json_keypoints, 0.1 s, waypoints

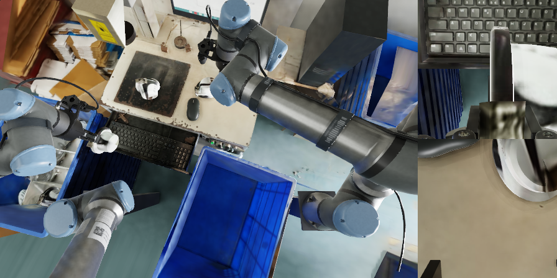R 514 -55 193, 0 3 -100, 96 -27 -1, 88. L 275 443 180, 0 0 -100, -29 -96 0, 30. Camera 102 0 868, 24 0 -97, 0 -100 0
{"right": {"points": [514.1, -58.5, 313.0, 462.1, -40.0, 193.7, 565.6, -69.5, 192.6]}, "left": {"points": [276.0, 442.8, 300.1, 268.2, 419.0, 180.2, 282.8, 466.3, 180.0]}}

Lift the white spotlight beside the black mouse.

{"right": {"points": [555.9, -27.5, 286.9, 501.8, -24.7, 167.1, 609.3, -21.5, 166.9]}, "left": {"points": [256.5, 514.7, 303.1, 252.8, 505.2, 183.1, 260.0, 524.1, 183.1]}}
